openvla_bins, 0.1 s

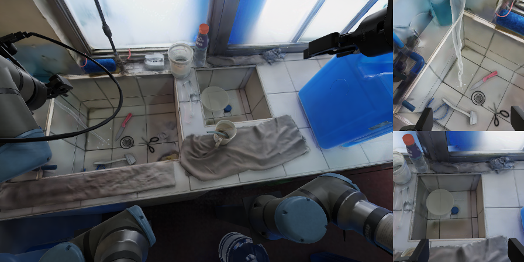R 308 -190 448, -14 -13 98, 99 -10 13, 87. L -398 -77 486, -36 0 93, 77 -57 30, 88. Camera 740, 8 -39 -92

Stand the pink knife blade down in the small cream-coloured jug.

128 128 128 128 128 128 254 131 129 150 128 121 107 255
